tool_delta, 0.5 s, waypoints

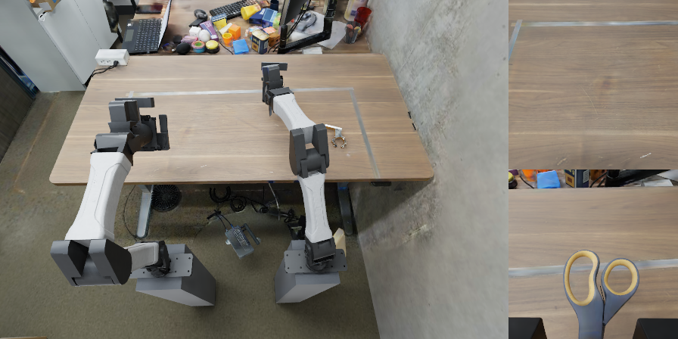R 72 796 797, 3 56 83, 100 0 -3, 18. L -306 681 487, -2 68 73, 100 0 2, 74. Camera 903, 0 87 50, 100 0 0

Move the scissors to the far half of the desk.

R472474554502501499482 L500500500
